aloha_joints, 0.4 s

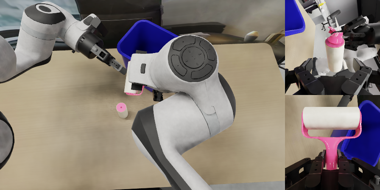R joints 28 -32 -10 -150 -12 139 -100, 436 -91 330, 36 7 -93, 93 -16 34, 21. L joints 20 29 -22 -98 -50 70 17, 482 18 321, -61 -77 -17, -36 9 93, 85. Camera 174 -38 862, 37 -1 -93, -3 -100 0
[0.347, 0.506, -0.382, -1.706, -0.874, 1.229, 0.290, 1.00, 0.487, -0.561, -0.175, -2.616, -0.217, 2.424, -1.749, 0.25]

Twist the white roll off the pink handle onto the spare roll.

[0.335, 0.439, -0.390, -1.803, -0.898, 1.266, 0.275, 1.00, 0.487, -0.561, -0.175, -2.616, -0.217, 2.424, -1.749, 0.00]
